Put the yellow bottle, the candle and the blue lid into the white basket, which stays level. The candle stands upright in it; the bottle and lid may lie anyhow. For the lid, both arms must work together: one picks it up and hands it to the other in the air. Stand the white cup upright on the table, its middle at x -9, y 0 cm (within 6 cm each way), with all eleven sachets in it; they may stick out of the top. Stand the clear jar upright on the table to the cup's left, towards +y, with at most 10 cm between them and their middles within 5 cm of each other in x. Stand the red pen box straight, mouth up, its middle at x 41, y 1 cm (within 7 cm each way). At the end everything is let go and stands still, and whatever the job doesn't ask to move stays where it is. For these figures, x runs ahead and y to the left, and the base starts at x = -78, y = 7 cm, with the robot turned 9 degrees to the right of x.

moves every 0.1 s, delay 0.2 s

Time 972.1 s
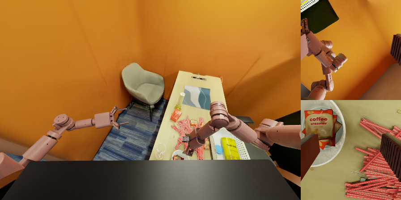C546 R555666304483599502519501598063e626610292 L468627338597500522482443580081e369621258 E500547

R526504554500500500500
R526503554500499500500
R526503554
R525504553500500500500
R524504553500499500500
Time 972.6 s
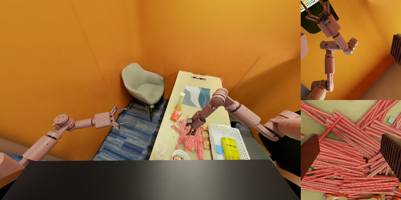C546 R569668334483599502516501599063e635601299 L468627338597500522482443580081e369621258 E500547

R521502546
R517501539500500500500
R511501526
R506501515
R503501507
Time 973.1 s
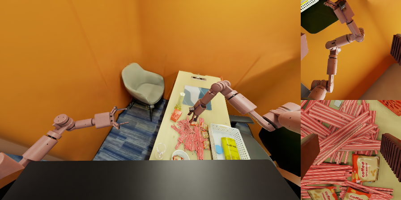C546 R580670359483599502514500599063e633595306 L468627338597500522482443580081e369621258 E500547

hold
hold
hold
R504504501499500501500
R509508501499500502500
R519516503498501506505
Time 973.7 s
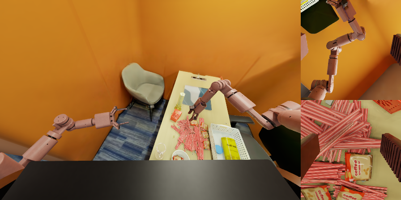C546 R581671362483598502514501599063e633594307 L468627338597500522482443580081e369621258 E500547

R528525504497502508505
R532527503496503508506
R531527503496502509500
R522519503497502506500
R513511501498502503500
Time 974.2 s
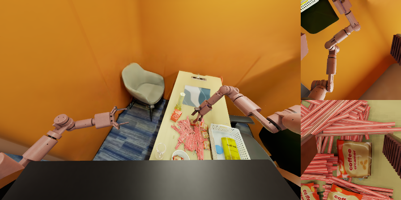C546 R594681364470595498515507599068e637596304 L468627338597500522482443580081e369621258 E500547

R505504501
hold
hold
hold
R501500499500500496500
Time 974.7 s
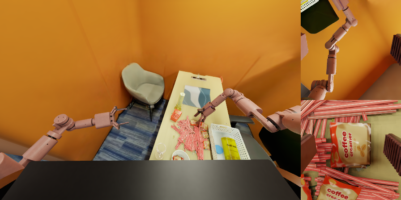C546 R599686364466594496517510598069e636595305 L468627338597500522482443580081e369621258 E500547

R502500499500499492500
R504499499501498485500
R505498498501497479500
R505501499501496478496
R504504500502496479500
R502515499501497486500
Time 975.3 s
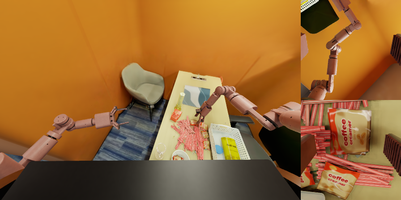C546 R602686364493600497516505599069e633594307 L468627338597500522482443580081e369621258 E500547

R501524500500498492500
R501522499500499496494
R498516499500500500494
R499508499500500500489
R500502499500500500492
